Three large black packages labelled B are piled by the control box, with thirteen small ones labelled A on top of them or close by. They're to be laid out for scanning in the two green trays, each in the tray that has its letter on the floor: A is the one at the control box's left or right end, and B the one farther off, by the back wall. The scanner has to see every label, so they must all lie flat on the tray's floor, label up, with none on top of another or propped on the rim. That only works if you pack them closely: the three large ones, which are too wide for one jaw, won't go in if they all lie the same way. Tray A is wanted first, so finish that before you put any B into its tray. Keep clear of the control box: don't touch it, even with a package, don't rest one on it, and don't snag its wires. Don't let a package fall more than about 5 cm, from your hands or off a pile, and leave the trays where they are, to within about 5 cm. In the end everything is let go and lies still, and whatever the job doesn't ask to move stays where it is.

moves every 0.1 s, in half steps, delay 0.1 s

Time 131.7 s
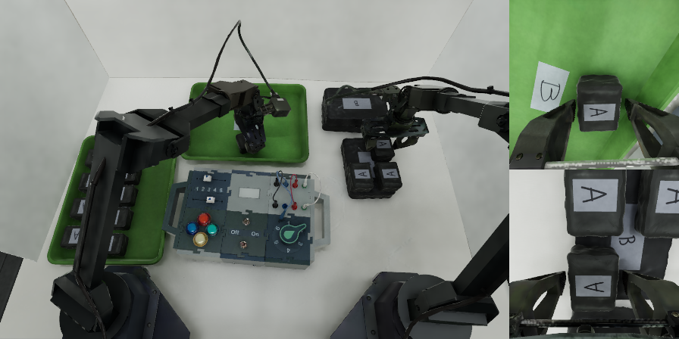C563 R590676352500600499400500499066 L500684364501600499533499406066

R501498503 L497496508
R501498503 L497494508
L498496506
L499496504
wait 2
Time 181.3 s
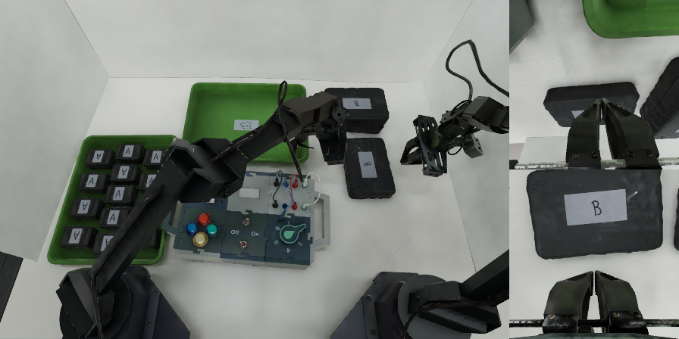C563 R602673339478598502510500599000 L561672347535594496510500599000

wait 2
R496512501501500503500 L499514491
R492524497502502507500 L497524484
R491536497503500510500 L502536484
R491542497504502512500 L508542484
R492538497504502512500 L510544489
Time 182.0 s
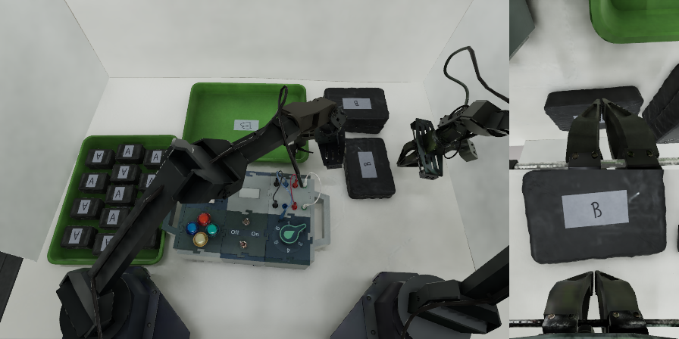C563 R601678339474597504510499599000 L561675346536593497510500600000

R492534499505502510500 L508554490
R492526497502502507500 L505556493
R494520500502502505500 L504550495
R496512499 L501540496
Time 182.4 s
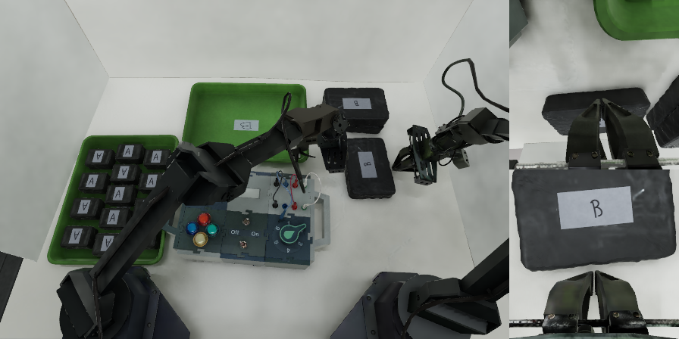C563 R600683339469595507511497599000 L563679345536593497510499599000

R499506497 L499532496
R499502497 L498530495
R499502497 L498528495
R499502497 L496530494
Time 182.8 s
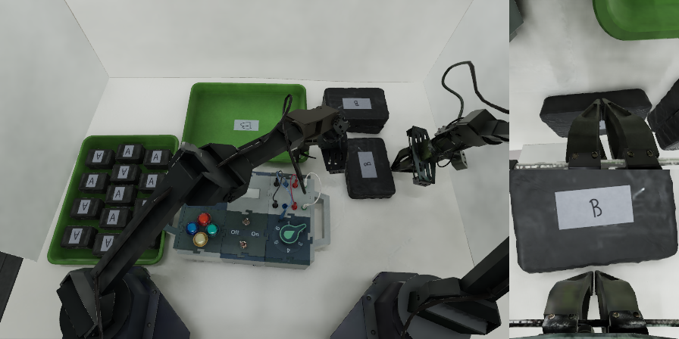C563 R600684339469595507512496599000 L563680345536593497510499599000

L498528495
L498522495
L499512497
L498504499
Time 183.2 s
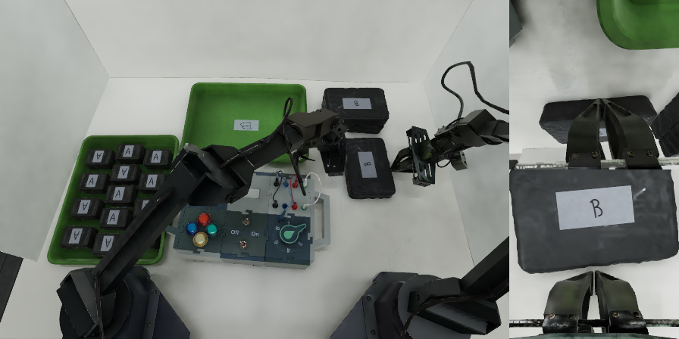C563 R599684339469595507512496599000 L563683345535594496510500599000

hold
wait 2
R494500500499500502500 L506502500
R487500500501498504500 L515502499
R478500501499498508500 L527496490
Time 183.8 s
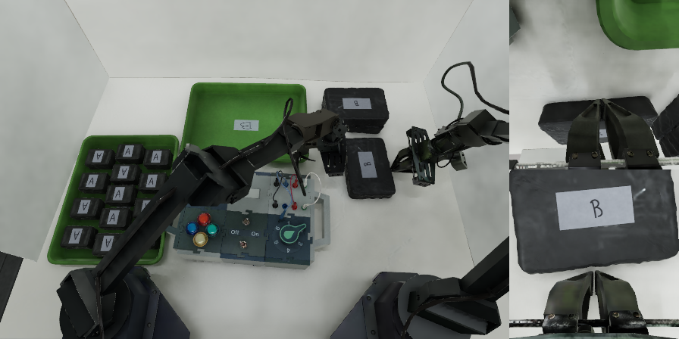C563 R599684339468594507512496599000 L564683345535593496510500599000

R472500501497496508500 L534494482499502497500
R463498498497494508500 L542488470500506494500
R454498499497492508500 L552482455501508492500
R442498497495490509500 L562478439501510490500
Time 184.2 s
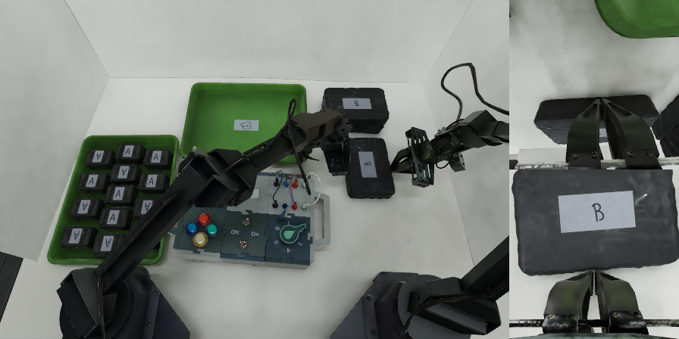C563 R598684339466594507512497599000 L565683345535594496510500600000

R433496498494488511500 L573474426502512488500
R435496498495488509500 L573472426500512487500
R436496501495488509500 L573468426500512487500
R437482503497488509500 L575454427500512487500
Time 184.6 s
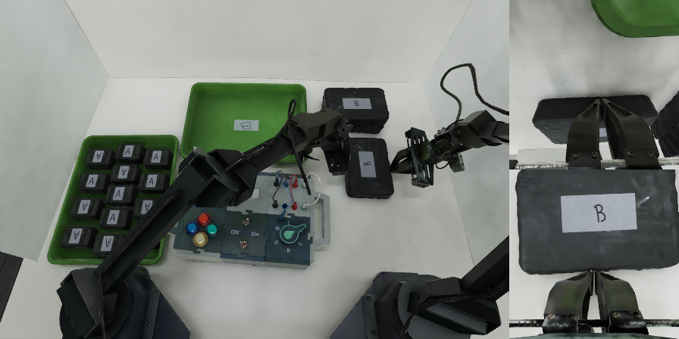C563 R598684338465593507512497599000 L565683346535593497510499600000

R435470505497488508500 L574438428501512485500
R433446508497488508500 L572414428501512485500
R435422517500490506500 L569390431501512485500
R426402523502488505500 L562364433501514485500
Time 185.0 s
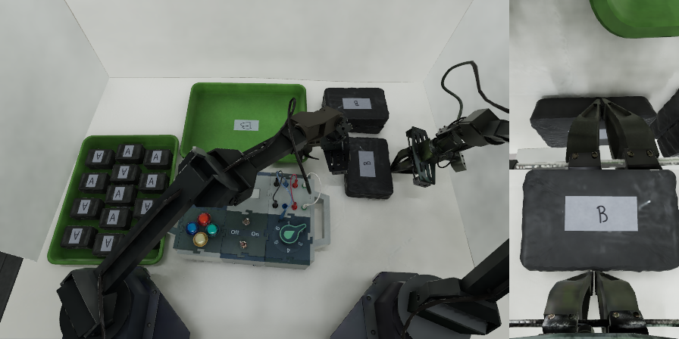C563 R597679337463593504513500599000 L565681346535594496509500600000

R419392531505488504500 L555346439501514485500
R408400538505488504500 L546352448503514484500
R399414541504488506500 L537368454503516484500
R378434552504488506500 L522386467503518484500
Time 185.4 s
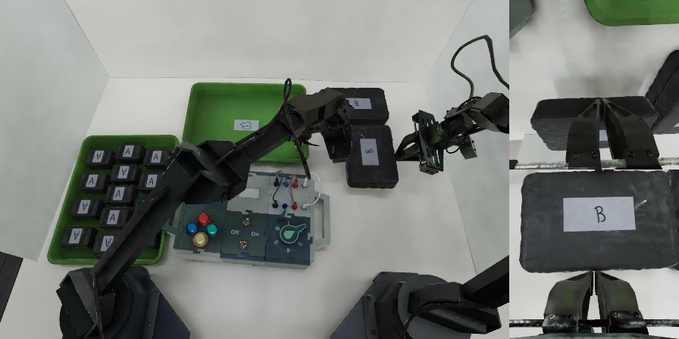C563 R594667340464593505514500599000 L562668348535594496509501600000

R359448563504488506500 L507404481501518485500
R339462573505488504500 L492424493501518485500
R329472578505488504500 L488438498501520485500
R321484571504490506500 L484450497498520487500
